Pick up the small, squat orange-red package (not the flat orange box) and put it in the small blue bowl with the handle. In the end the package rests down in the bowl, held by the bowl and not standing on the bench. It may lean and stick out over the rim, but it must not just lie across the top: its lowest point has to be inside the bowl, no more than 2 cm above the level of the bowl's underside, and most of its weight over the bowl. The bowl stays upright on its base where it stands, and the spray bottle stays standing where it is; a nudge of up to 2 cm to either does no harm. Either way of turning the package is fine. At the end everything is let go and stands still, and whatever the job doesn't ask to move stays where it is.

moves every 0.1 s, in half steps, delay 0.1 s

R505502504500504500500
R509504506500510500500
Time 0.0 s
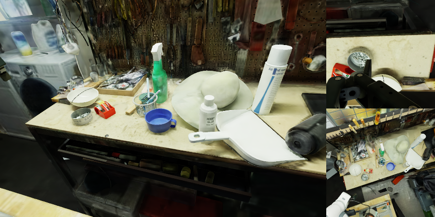C533 R366549375510599512407505536088e343472248

R522508514500522500500
R536512524502534499500
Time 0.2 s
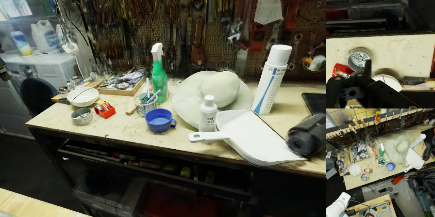C533 R366549375510599512408504539088e343472249

R550518534502544499500
R556522539501550497500
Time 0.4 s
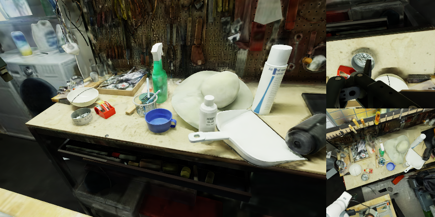C533 R369550376511599512412504547088e341471251

R560522544499554498500
R561518546498554497500
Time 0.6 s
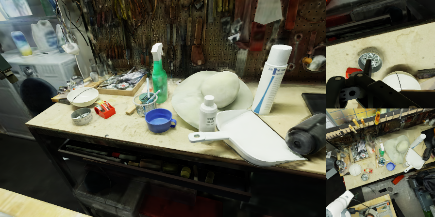C533 R373552378512599511419503559088e340469255

R560516548498556497500
R561516550498556497500
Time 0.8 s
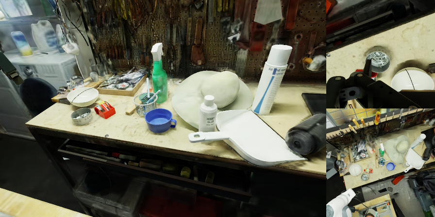C533 R377554380514599510428503569088e338467260

R561516550499556498500
R562518552499554498500
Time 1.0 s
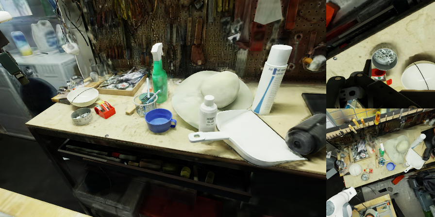C533 R381555383515599508438503579088e337464266

R562518552499554498500
R562518552498554497500
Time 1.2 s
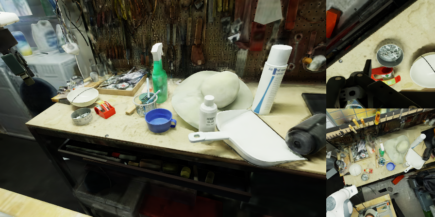C533 R385556385516598506450503586088e338462271

R561518550498556497500
R562518552499556498500
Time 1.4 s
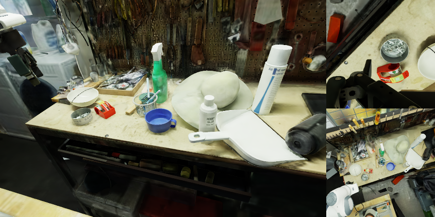C533 R389558388517598504462503593088e339461277

R562518552499556498500
R562520552499554498500
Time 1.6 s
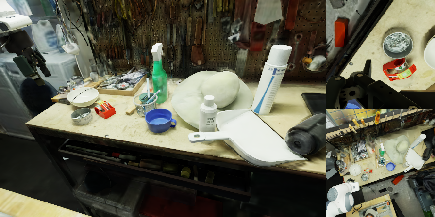C533 R393559390518598502476503597088e340459283

R562520552499554498500
R561520553500554500500
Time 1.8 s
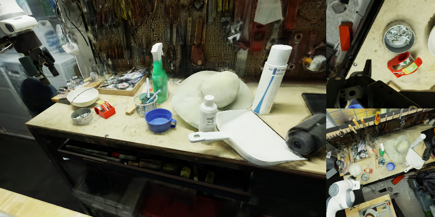C533 R397560393519598499489503599088e343458288

R561520553500554500500
R561520553500554500500
